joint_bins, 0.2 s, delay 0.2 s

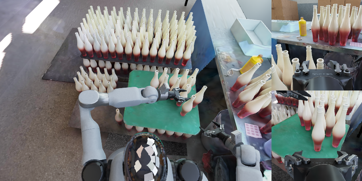R joints -144 50 113 122 58 -29 -45, 301 -457 507, 77 29 -57, 36 -93 2, 102. L joints 144 78 -111 -92 -101 12 -2, 470 -338 610, 21 -92 -34, -97 -22 0, 62. Camera -83 37 1473, 56 -2 -83, -1 -100 2

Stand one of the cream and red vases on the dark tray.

128 128 128 128 128 128 128 255 130 131 126 132 130 130 131 154
